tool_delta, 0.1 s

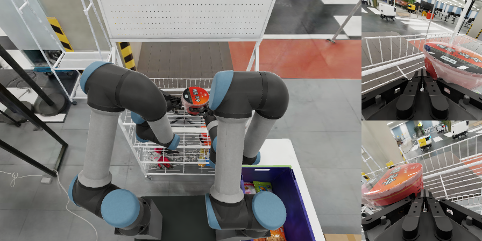R 131 828 617, -12 33 94, 95 32 1, 1. L -2 827 675, 69 37 63, 72 -23 -66, 1. Camera 1817, -1 84 54, 100 1 0

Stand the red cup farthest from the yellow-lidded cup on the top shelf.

R502504506501500500499 L499502513499500500499
